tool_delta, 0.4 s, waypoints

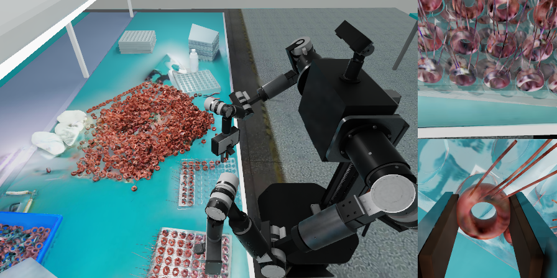R 78 925 885, 0 100 0, -76 0 -65, 24. L 9 836 349, -3 100 1, 2 -1 100, 74. Camera 965, 0 67 75, 100 0 0

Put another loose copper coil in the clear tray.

R500500498500500500510 L500500500500500500499
